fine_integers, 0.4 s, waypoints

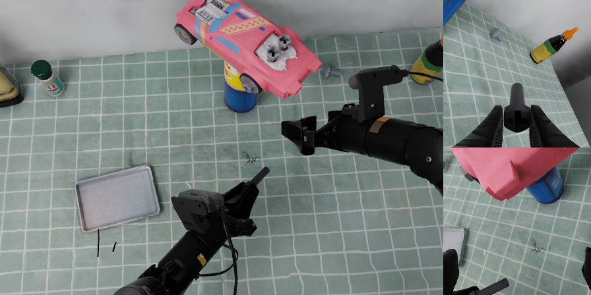R 355 -119 243, 48 50 -72, 26 -87 -43, 90. L 279 -11 142, 68 -69 -26, -34 -60 72, 18. Camera 91 49 953, 32 -3 -95, -10 -100 0
35503,-11879,24267,-25193,-1749,-7577,8982,27927,-1129,14210,19626,488,10312,1756

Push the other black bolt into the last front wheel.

40417,-13489,28374,-24287,-9106,-10878,9978,27923,-1126,14199,19631,487,10309,576
